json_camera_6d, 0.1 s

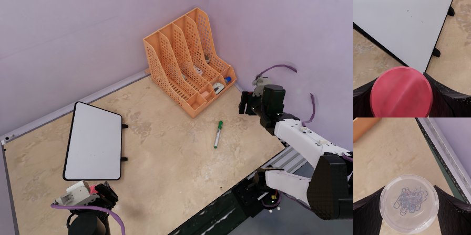R 329 -58 764, -1 -44 90, 100 -2 0, 63. L -262 235 547, -45 -55 70, 86 -46 19, 49. Camera 740, -1 -43 -90
{"right": {"position": [0.329, -0.058, 0.764], "rotation": [-0.016, -0.900, -0.435, 1.000, -0.018, -0.001], "gripper": 0.063}, "left": {"position": [-0.262, 0.235, 0.547], "rotation": [-0.218, -0.695, -0.686, 0.864, -0.463, 0.195], "gripper": 0.049}}

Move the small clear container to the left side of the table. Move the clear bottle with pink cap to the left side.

{"right": {"position": [0.284, -0.018, 0.758], "rotation": [-0.098, -0.909, -0.404, 0.990, -0.129, 0.049], "gripper": 0.023}, "left": {"position": [-0.318, 0.314, 0.554], "rotation": [-0.293, -0.717, -0.632, 0.763, -0.574, 0.298], "gripper": 0.008}}
